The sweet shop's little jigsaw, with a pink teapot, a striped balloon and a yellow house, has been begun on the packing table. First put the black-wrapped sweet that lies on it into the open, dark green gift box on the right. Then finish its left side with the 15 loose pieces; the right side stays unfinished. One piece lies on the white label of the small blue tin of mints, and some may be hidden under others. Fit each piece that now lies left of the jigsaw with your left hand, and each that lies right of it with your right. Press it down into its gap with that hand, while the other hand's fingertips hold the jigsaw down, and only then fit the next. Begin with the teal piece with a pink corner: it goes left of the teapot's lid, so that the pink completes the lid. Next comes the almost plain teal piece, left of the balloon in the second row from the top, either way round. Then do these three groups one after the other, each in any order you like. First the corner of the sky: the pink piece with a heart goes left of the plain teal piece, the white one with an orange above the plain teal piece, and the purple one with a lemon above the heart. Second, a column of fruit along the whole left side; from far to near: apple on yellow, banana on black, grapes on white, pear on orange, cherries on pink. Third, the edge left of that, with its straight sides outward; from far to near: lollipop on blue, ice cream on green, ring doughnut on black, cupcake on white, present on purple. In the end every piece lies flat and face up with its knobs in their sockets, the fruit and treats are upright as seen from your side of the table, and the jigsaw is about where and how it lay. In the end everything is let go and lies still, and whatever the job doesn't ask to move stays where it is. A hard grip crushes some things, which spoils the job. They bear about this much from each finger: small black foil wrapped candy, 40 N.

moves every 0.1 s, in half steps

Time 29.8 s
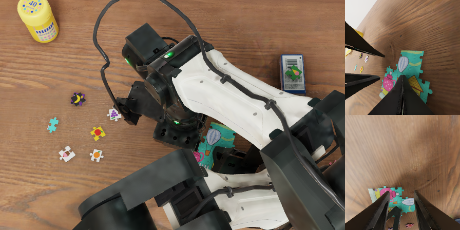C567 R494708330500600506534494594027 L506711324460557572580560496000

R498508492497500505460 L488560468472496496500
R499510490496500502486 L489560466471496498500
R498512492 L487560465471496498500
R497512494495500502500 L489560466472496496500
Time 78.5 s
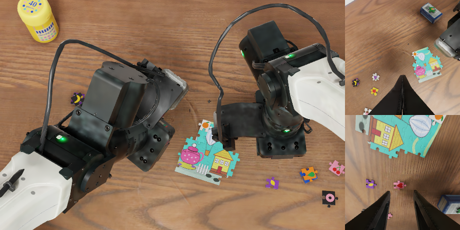C567 R529706324499600503498497600038 L486687327536577553572513432000

R506494506 L534572460560592564500
R506494506 L539574464562586569500
R508494507 L537580468563580575500
R509494505 L532590472563572579500
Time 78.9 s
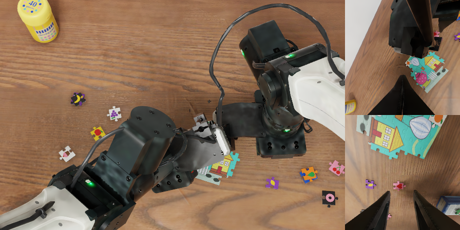C567 R529706324498600503497497600038 L498691323546563562530555422000

R507494504 L525596475566568583500
R506494501 L512592479560558580500
R504494500 L497586480555550577500
R504494500 L482582483539534561500
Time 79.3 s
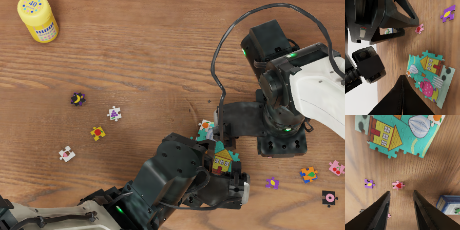C567 R529706325498600503497497600038 L505698322549554569489582444000

R504496500 L473578483524522548500
R503496499 L470568483510510535500
R501496498 L473552483504506525500
R502498497 L476540486501502519500
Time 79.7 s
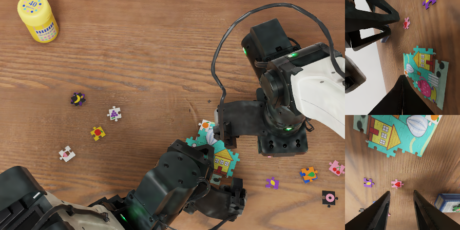C567 R529706325498600505497495600038 L504703322547553570476584452000

L476538486498500515500
L478540485497500514500
L478540485495500513500
L482532487496500511500
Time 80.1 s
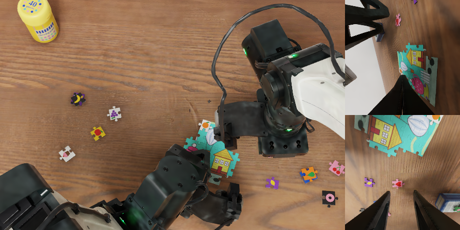C567 R529706325498600504497496600038 L502706321545556570472583452000

L490514494
L495506497
L498504499
hold
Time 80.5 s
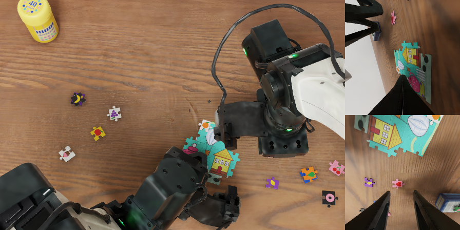C567 R529706325498600504497496600038 L501707320544557570470582451000

hold
hold
hold
R498518499495502497500 L502510497
R496538500490504497500 L503520495496500502500
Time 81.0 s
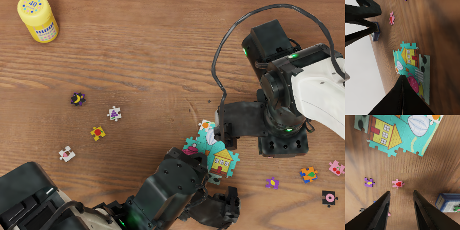C567 R529706325498600504497496600038 L501708320543558569469582451000

R498544496489504496500 L501524494494500506500
R498548495487504495500 L499518497495500504500
R498538496490504497500 L500512500
R497534498490504497500 L499512502496498502500
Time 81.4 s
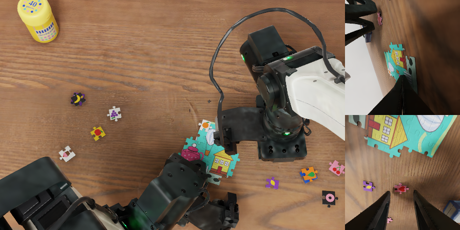C567 R530710323500600500498500600038 L500712318542561568467579449000

R497528498492502498500 L501508503
R496526500493502496500 L501508503
R496520502 L501508503
R496518502 L501508503
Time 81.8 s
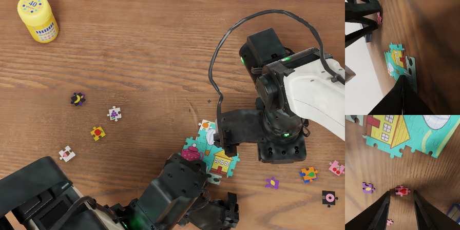C567 R530712323501600498498502600038 L500712319542561568467580449000

R495516504 L500508500
R494516503 L500508500
R493510508500502500479 L499508502
R497508505500502500479 L500508500
